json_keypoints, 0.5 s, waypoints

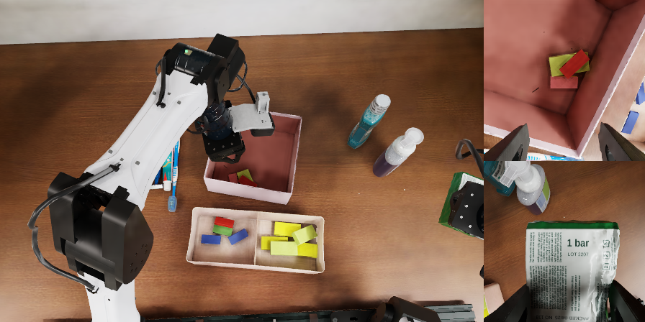R 184 -332 275, 42 -19 -89, -42 -91 0, 49. L 346 37 156, -10 -21 -97, -97 -19 14, 48. Camera 65 22 794, 37 -1 -93, -4 -100 -1
{"right": {"points": [133.5, -308.9, 380.9, 198.6, -301.2, 274.6, 169.5, -363.4, 274.4]}, "left": {"points": [357.9, 62.6, 273.2, 313.2, 30.7, 161.1, 379.5, 43.4, 151.8]}}

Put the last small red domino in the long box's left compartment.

{"right": {"points": [133.6, -309.0, 380.9, 195.9, -306.9, 274.6, 172.3, -357.6, 274.5]}, "left": {"points": [358.5, 5.2, 202.0, 307.2, -4.1, 87.9, 358.6, 47.3, 83.9]}}
